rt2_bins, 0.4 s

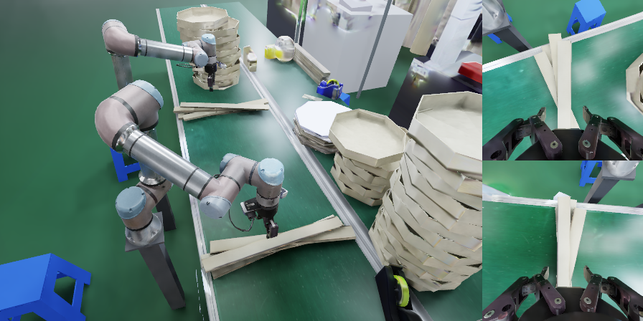R 471 -544 183, 0 0 -100, -7 100 0, 79. L 489 516 190, -1 -1 -100, 34 94 -1, 79. Camera 246 -1043 1047, 19 69 -69, 96 -27 -1

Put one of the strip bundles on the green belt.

0 160 129 59 128 128 128 25 128 128 128 128 128 128 25
